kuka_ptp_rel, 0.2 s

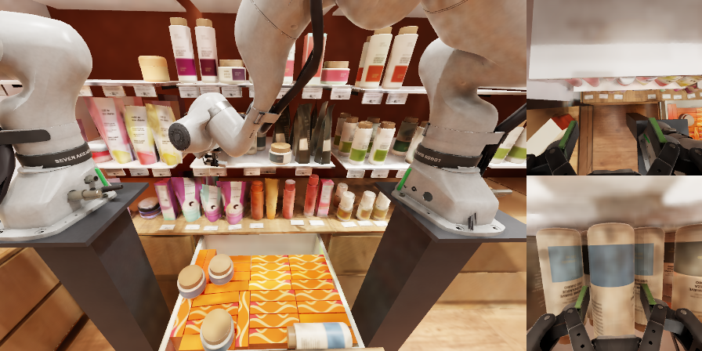R joints 107 59 -35 -92 -52 116 -44, 348 113 639, 94 -23 -24, 24 97 -1, 71. L joints 27 -86 32 -157 15 97 39, 137 683 956, 49 -1 -87, 1 -100 2, 91. Camera -427 -3 851, 89 -3 -46, -2 -100 1

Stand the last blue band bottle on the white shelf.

R: PTP_REL {A1 1.57, A2 -0.45, A3 0.62, A4 0.46, A5 0.97, A6 -2.15, A7 -0.32}
R: GRIP(70.5)
L: GRIP(90.8)
